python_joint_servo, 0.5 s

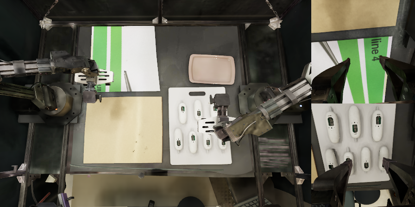R joints 30 -7 23 -11 83 122, -113 -207 160, 24 -3 -97, 1 -100 3, 58. L joints 18 -20 47 0 63 107, 76 258 92, -1 -1 -100, 0 100 -1, 56. Camera -218 16 986, 22 0 -98, 0 -100 0
right.servo_j([0.529, -0.121, 0.397, -0.184, 1.444, 2.131])
right.gripper.move(0.058)
left.servo_j([0.306, -0.355, 0.818, 0.007, 1.093, 1.869])
left.gripper.move(0.056)

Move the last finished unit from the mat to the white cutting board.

right.servo_j([0.634, 0.002, 0.132, -0.259, 1.654, 2.194])
